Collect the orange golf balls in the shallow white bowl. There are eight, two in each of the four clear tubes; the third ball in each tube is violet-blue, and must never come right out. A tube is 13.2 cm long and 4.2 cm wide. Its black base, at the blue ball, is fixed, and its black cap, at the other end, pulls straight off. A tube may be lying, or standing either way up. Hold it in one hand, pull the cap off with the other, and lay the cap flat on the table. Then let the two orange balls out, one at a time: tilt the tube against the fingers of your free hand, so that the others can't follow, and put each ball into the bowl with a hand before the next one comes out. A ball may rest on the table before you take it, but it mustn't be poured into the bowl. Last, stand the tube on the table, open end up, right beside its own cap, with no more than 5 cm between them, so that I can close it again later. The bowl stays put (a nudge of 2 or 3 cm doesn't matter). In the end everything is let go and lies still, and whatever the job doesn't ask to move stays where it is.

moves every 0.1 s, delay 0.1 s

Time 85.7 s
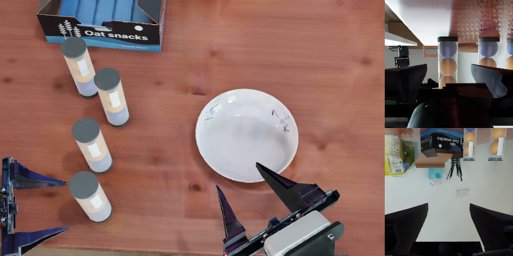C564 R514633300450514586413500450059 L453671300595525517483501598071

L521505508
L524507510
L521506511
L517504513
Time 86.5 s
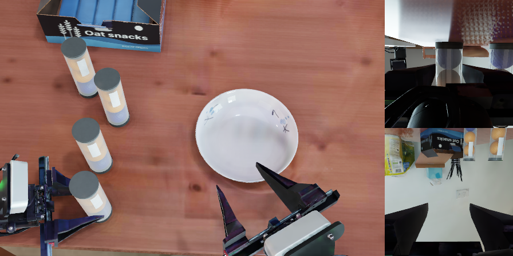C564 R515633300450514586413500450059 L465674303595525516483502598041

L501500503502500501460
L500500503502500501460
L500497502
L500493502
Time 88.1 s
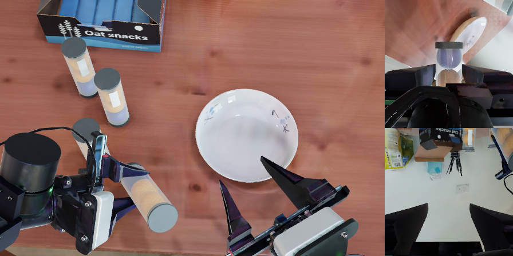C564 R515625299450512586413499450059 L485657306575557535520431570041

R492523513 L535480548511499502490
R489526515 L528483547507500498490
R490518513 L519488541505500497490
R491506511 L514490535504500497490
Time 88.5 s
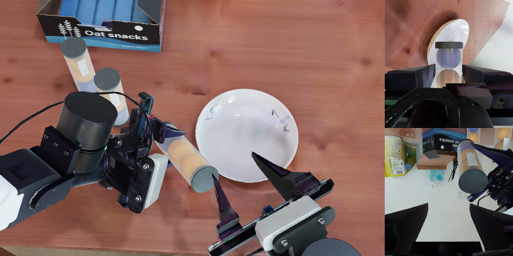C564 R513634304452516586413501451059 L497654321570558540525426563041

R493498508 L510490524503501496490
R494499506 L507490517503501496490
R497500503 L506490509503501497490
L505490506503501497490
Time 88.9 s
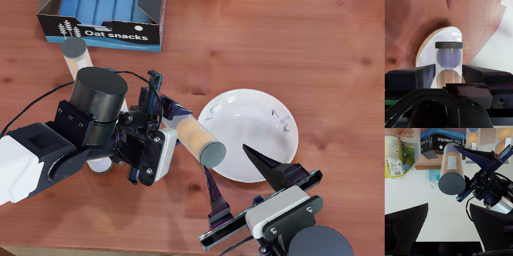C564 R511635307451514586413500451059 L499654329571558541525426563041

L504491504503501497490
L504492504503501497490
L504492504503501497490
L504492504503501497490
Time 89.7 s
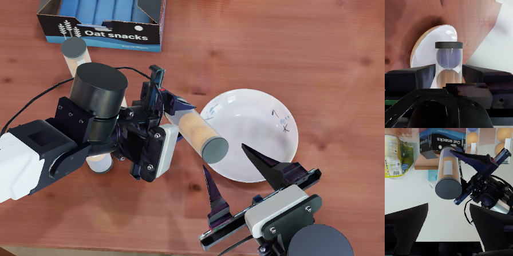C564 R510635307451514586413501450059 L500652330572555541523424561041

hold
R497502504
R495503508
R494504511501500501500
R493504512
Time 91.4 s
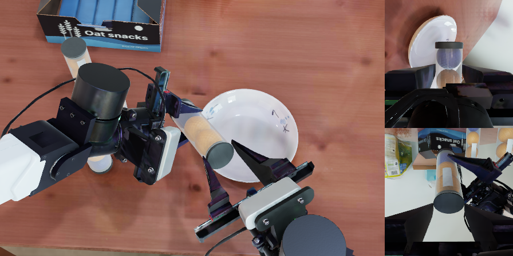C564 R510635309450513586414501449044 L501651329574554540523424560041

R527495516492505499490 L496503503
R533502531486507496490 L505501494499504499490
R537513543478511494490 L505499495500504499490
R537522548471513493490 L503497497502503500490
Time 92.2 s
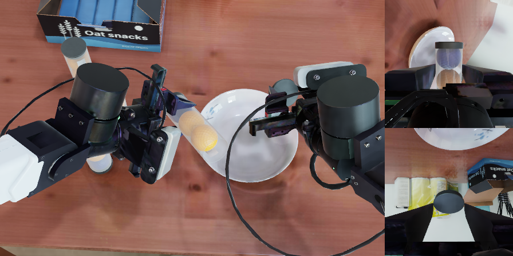C564 R536641339479557579402491480044 L500650331570555545527421555041

R531545539470516494490 L496485506515499509490
R530546537471516494490 L496485505516499509490
R526546531473514495490 L497486504514499509490
R524546526475514495490 L498487504513499508490
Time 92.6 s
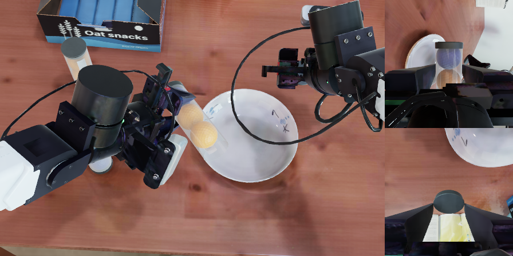C564 R548657356497583556400494503044 L499645332564553555536416540041

R519544520481510496490 L498490504510499505490
R516543515486507497490 L498491503507499503490
R511536509492504499490 L498493502504499501490
R506532504496503499490 L499495502
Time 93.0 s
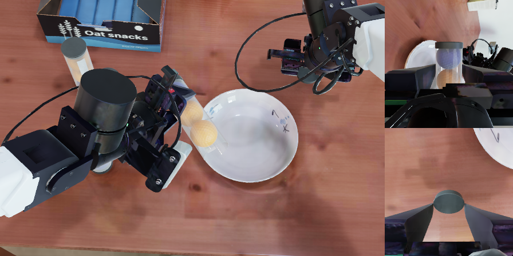C564 R555673365505593537401499515044 L499643332561551560541414532041

R502522501 L499497502
R501515501 L499497502
R501508501 L499497502
R501505500 L499497502
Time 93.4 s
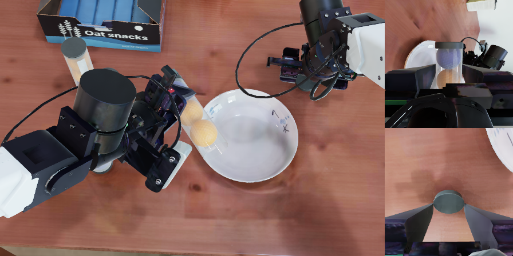C564 R555679366505594535401499516044 L499643332561551560541414531041

R502504499499501499516 L500497501
R502504498499501499516 L500497501
R502504498499501499513 L500498501
R502504499
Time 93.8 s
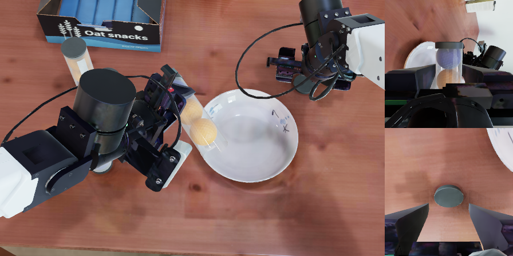C564 R555680366505594535401499517058 L499642333561551561541414531041

R501497497
R501491495
R496479485501499500478
R491469478503498501478
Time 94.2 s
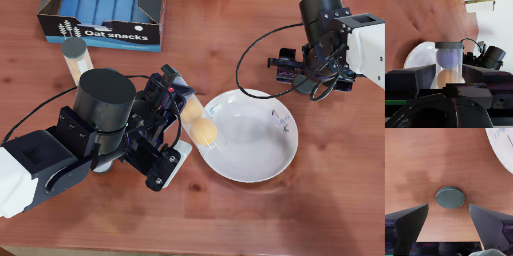C564 R555679364506594534401500517053 L499642333561551561541414531041

R484467468510494502488
R480470462516491503500
R475470461522487504500
R474469464526486505500
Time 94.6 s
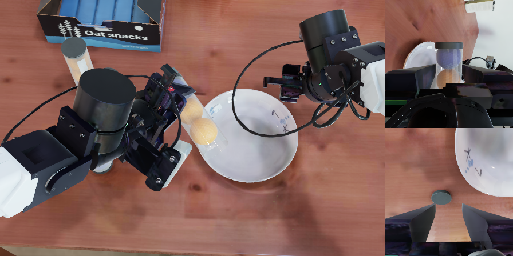C564 R549668350500588547400495508037 L499642333561550561541414530041

R472468462529485506500
R470468460530484506500
R468466458531483506500
R467465456532483507500
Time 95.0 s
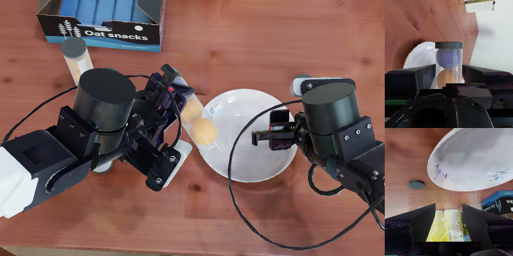C564 R536657330479564574402490481037 L499642333561550561541414530041

R466465454532484507500
R466464454532484508500
R466464457529486507500
R466465459526488507500
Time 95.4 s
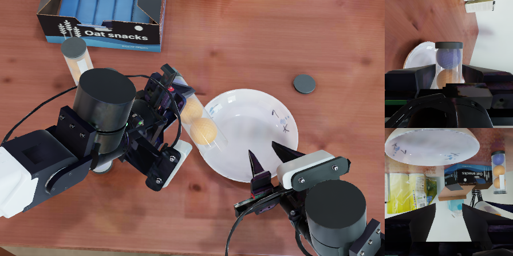C564 R524648314460535585409495459037 L499642333561550561541414530041

R472473474518493505500
R477480487511497504500
R484488500505500502500
R489493508
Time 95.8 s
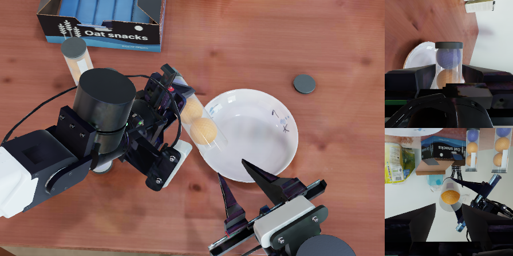C564 R512640305450515585414500450037 L499642333561550561541414530041

R494497509
R495498507
R496497503
R498496500
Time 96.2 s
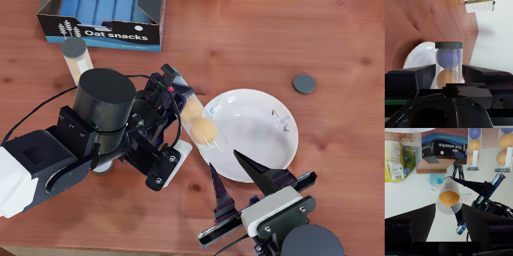C564 R510640309452515586413500451037 L499642333561550561541414530041

R499496499
R499497499
R499498499
R499498499
R500498499
hold
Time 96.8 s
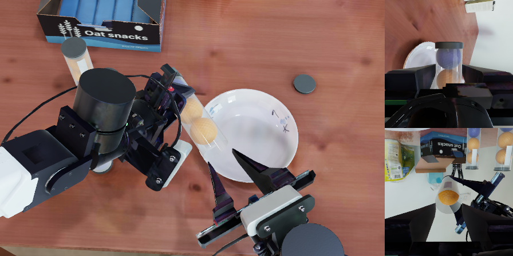C564 R510639308451514586413500451037 L499642333561550561541414530041

hold
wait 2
R500502500
R500503500
R501504500 L500498500502500502490
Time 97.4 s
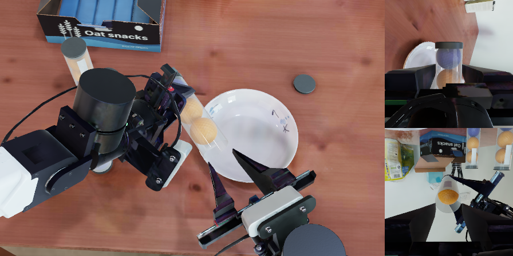C564 R510640308451514586413500450037 L499642333561550561541414530041

R501504500500499500500 L500497500504500503490
R500502501 L500494499507500505490
L500491499510501507490
L500489499512500508490
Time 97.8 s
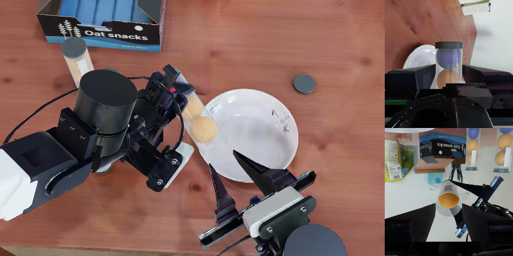C564 R510641309450514586414500450037 L499639333559548565545414523041

L500490499513500508490
L500493499510500506490
L500495499507500505490
L501498499503500503490
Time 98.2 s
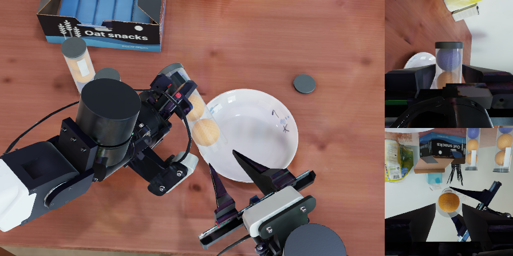C564 R510641309450514586414500450037 L499636333555543571551415511041

hold
hold
hold
hold
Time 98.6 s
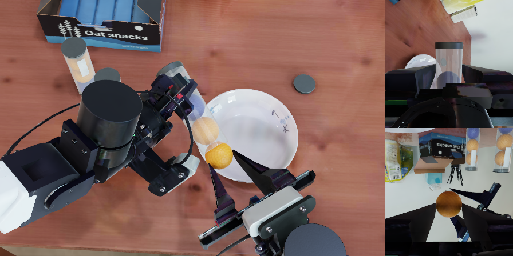C564 R510641309450514585414500450037 L499636333555543572552415510041

hold
R500500500500500500464
R500500500500500500464
R500500500500500500465
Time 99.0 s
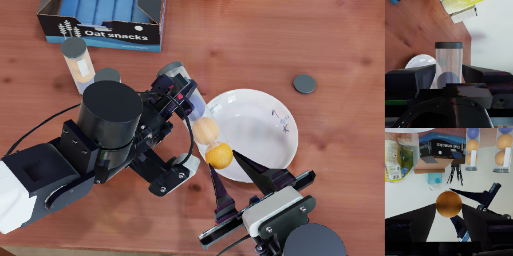C564 R510641309450514586414500450037 L499635333554543572552415510041

R500500500500500500465
R500500500500500500465
hold
L499506501495500497490
L498510502490501493490
R502500497 L498513503486500491490
R504499494 L498514503485500491490
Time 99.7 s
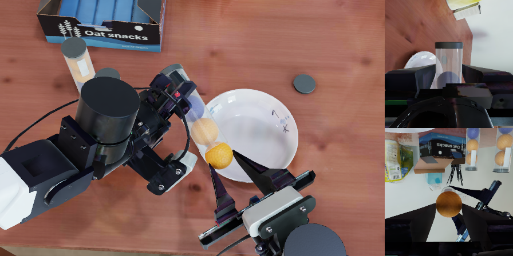C564 R510641308450514585414500450037 L498638333557546568549414517041

R507498489 L498512502488500493490
R510499485 L498509501491500494490
R513506489498501498490 L499505501494499496490
R514513494497501498490 L499503501497499498490
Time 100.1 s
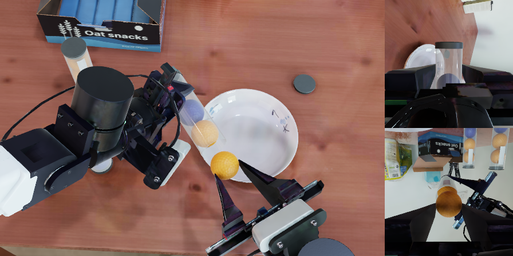C564 R513640303449514585414500448037 L498642334561550561542414529041

R514528512492501495490
R513537527488501493490
R510541539484499491490
R506538544482498490490
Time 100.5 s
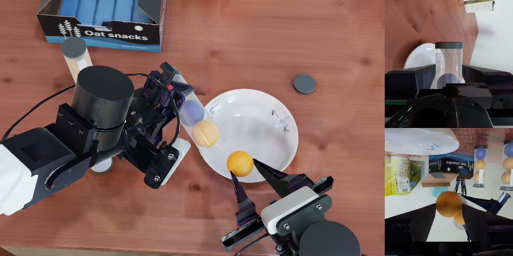C564 R520653313454531583413501451037 L498642334561550561541414530041

R504533550482498490490
R504532552481498489490
R503529546484498490490
R502528539486497491490
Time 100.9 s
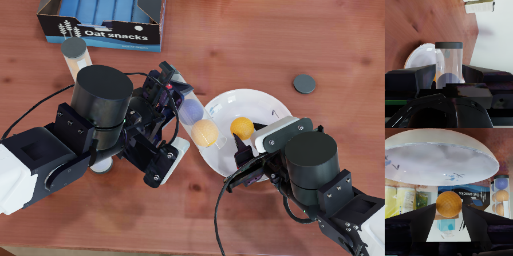C564 R522664334459554574413501451037 L498642334561550561541414530041

R500526524491498495490
R498524512496498497490
R496518504
R497510505
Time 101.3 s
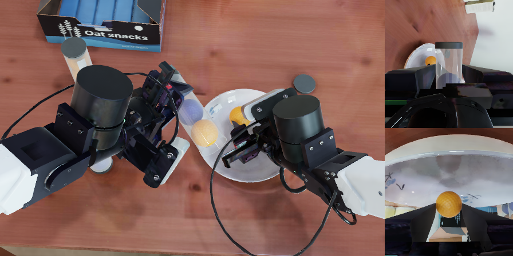C564 R522674340461563567414501449037 L498642334561550561541414530041

R498503504
R499501502
R498500500500500501514
R499500500500500501512
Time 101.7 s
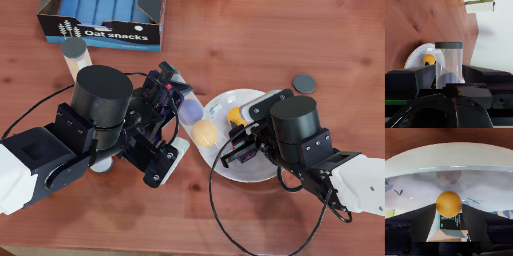C564 R522674341461562568414501449037 L498642334561550561541414530041

R500495498500500501509
R502491495
R503480486501500501490
R504473477502500502490
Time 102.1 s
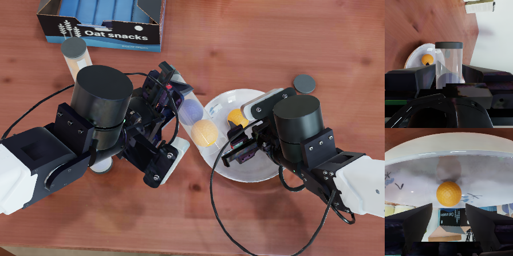C564 R522670340460560569414501449043 L498642334561550561541414530041

R500466463509501506494
R497463454515502510500
R492460450519502513500
R491456450520502514500
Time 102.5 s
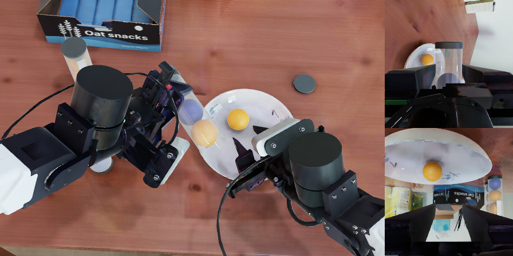C564 R520656322453543577415501447038 L498642334561550561541414530041

R489459453519502514500
R488462457518503513500
R488473476512504509500
R489481493507504506500
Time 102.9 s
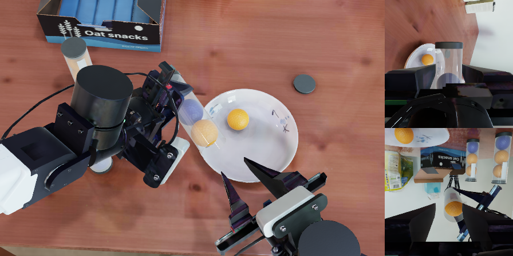C564 R513643306448518584415501447038 L498642334561550561541414530041

R491492504503503503500
R492497510
R495499511
R496499508
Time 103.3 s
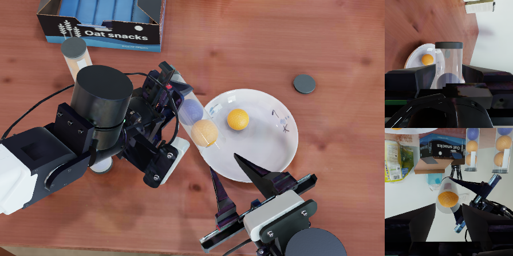C564 R511641308451514586413500450038 L498642334561550561541414530041

R497500503
hold
hold
hold
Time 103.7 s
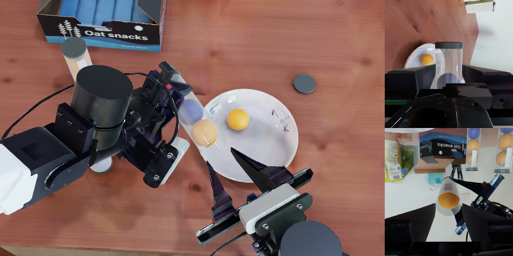C564 R510641310451514586413500450038 L498642334561550561541414530041

hold
L500498500501500501490
R500500501 L500496500503500502490
L500492500508500505490
L499488500512500507490
L499485501514500508490
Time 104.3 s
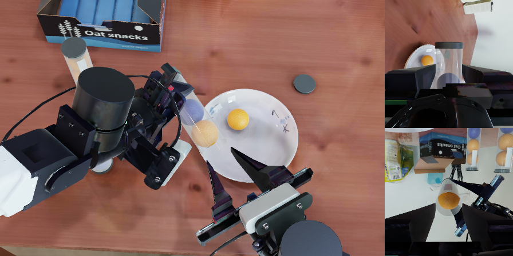C564 R510641310451514586413500450038 L498641334559549564544414524041

L499486501514499509490
L499489501511499507490
L499491501508499505490
L498494501505499503490
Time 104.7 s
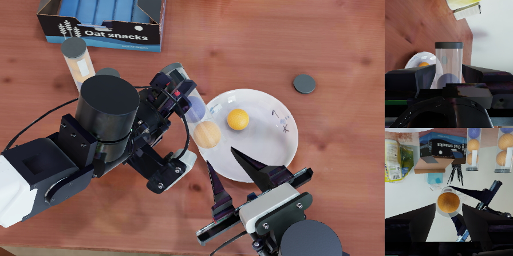C564 R510641310451514586413500450038 L498637334556544570551415513041

L499496500503500502490
L499497500
L499498500
hold
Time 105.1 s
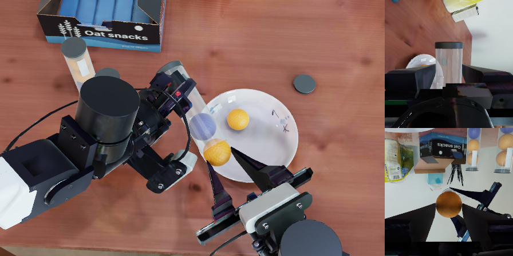C564 R510641310451514586413500450038 L498636334556544571552415511041

hold
hold
hold
R500500500500499500463
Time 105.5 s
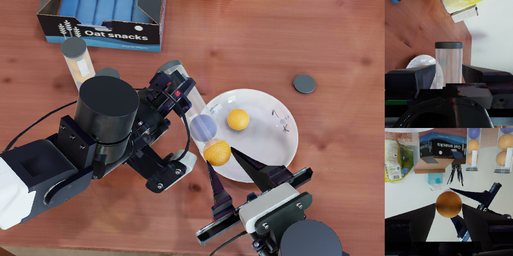C564 R510641310451514586413500450038 L498636334555543571552415511041

R500500500500499500463
R500500500500500500464
R500500500500500500464
R500500500500500500464
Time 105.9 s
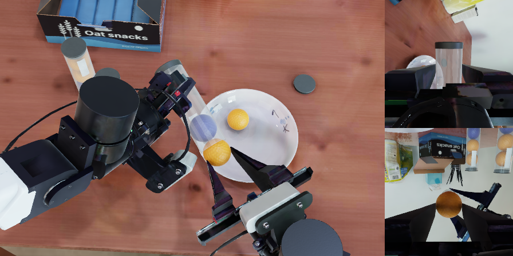C564 R510641310450514585414500449037 L498636334555543571552415511041

hold
L499505501495500497490
L499510503490500494490
R502500497 L499515503485500490490
R504499493 L499519502482500489490
R508498488 L500519501482500489490
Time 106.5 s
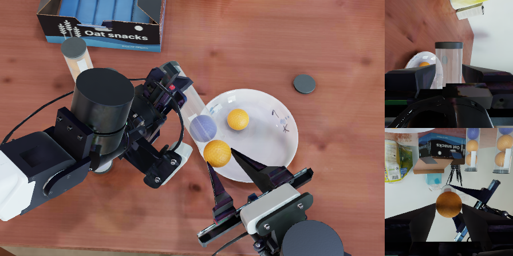C564 R510641308449514585414500449037 L497640335559548565544414524041

R512497484 L501519500482501489490
R517503492496501498490 L501515499485501490490
R521509502493501496490 L501513498488501492490
R522520520484500490490 L502508504492500495490
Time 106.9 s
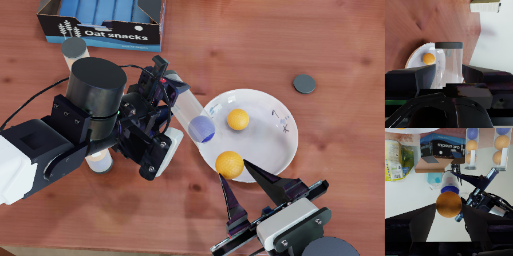C564 R516641306451517585413501450037 L497645335565552556535415539041

R521527532477499485490 L502506509495500497490
R520533540471498482490 L504505523495499496490
R519538541468497481490 L507506533494498494490
R518538540468497481490 L514507545488496487490
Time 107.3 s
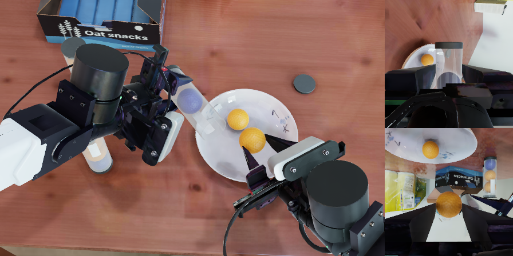C564 R525651322459554574413501451037 L499647344566553554531416545041

R517537539469498481490 L520508551483494481490
R514536533473498483490 L527510553478492476490
R512536527476498485490 L533511551475491474490
R508534517483498491490 L542512545474491473490
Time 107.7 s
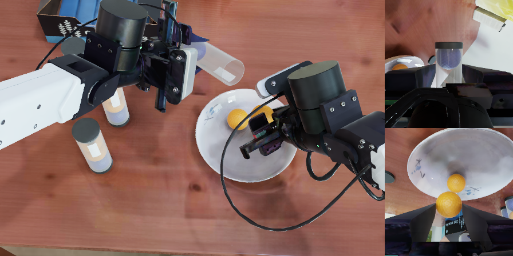C564 R531664337474583548413501450037 L510650364573547549504425566041

R504532510490498495490 L547513541473491473490
R500523504496499498490 L554514533473491472490
R498515504 L558515526473491472490
R498506504 L562517517472490472490
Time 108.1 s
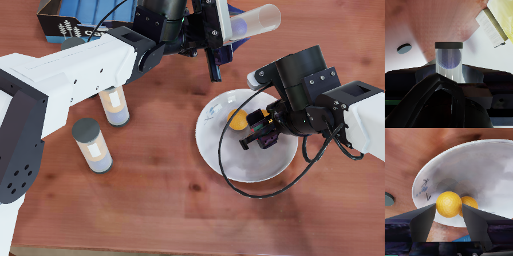C564 R532673339477589540414501449037 L527654377581538545477449583041

R499503502 L563517512472490473490
R500501501500500501514 L559519507475491476490
R500501501500500500512 L554522503479492480490
R500495500500500500509 L540524501486494487490
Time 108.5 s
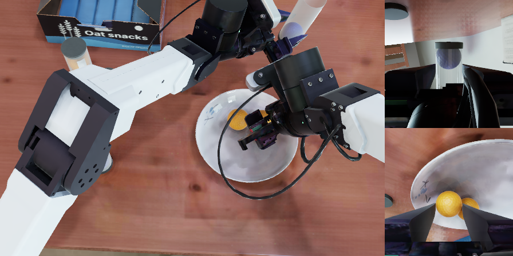C564 R532674340477588541414501449047 L555661380587525544457492590041

R501491498 L528525500491495493490
R501481491502496503500 L513524502495497497490
R500473486504493507500 L504524503498498499490
R496471479510486515511 L500521503
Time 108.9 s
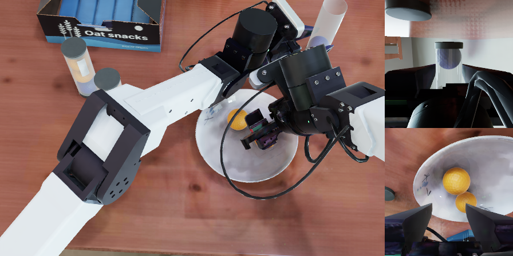C564 R532668338474587542415500447047 L563667379587523544454501589041

R492473473514479521511 L499517503
R486473470519474526506 L499511502
R482471469522473529500 L498508502
R481472468522472529500 L498507502499499500526
